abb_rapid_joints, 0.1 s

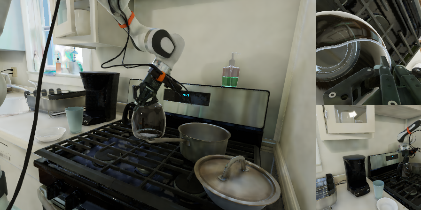R joints 1 19 -14 -104 18 94 -68, 507 -37 211, -38 34 -86, -65 56 51, 5. Camera -85 -459 389, 86 46 -21, 48 -87 4
MoveAbsJ [0.8,18.6,-13.8,-103.8,18.0,94.1,-67.8], vmax, fine, tool0;
g_MoveTo 5.2;

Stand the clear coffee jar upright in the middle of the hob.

MoveAbsJ [0.8,19.3,-13.8,-103.3,18.1,94.1,-67.4], vmax, fine, tool0;
g_MoveTo 0.4;
